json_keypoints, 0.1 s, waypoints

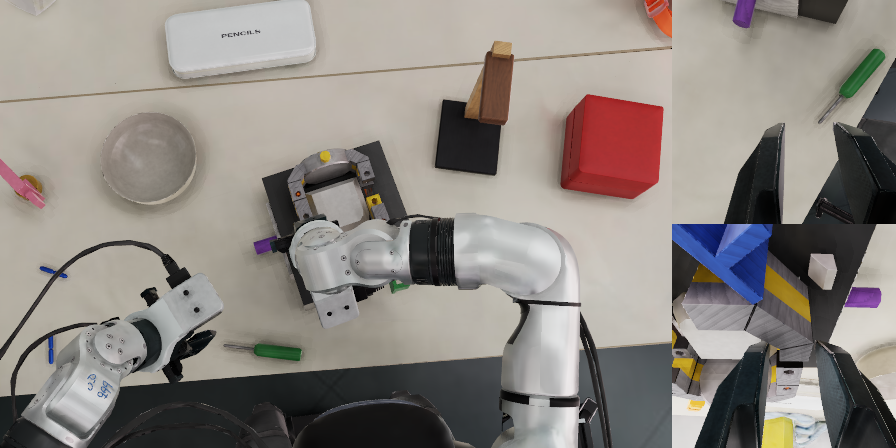R 290 28 98, 39 8 -92, -20 98 0, 25. L 198 164 115, 23 -44 -87, -89 -46 0, 28. Camera 93 22 938, 24 -3 -97, -12 -99 0
{"right": {"points": [242.7, 18.3, 207.7, 294.3, 6.3, 97.7, 285.3, 50.6, 97.9]}, "left": {"points": [171.0, 216.0, 219.1, 177.1, 152.7, 114.6, 219.3, 174.6, 114.6]}}

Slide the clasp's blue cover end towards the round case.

{"right": {"points": [240.7, 18.8, 210.2, 292.6, 7.9, 100.4, 283.8, 50.8, 100.7]}, "left": {"points": [171.4, 216.1, 219.1, 176.8, 152.4, 114.7, 219.6, 174.6, 114.5]}}
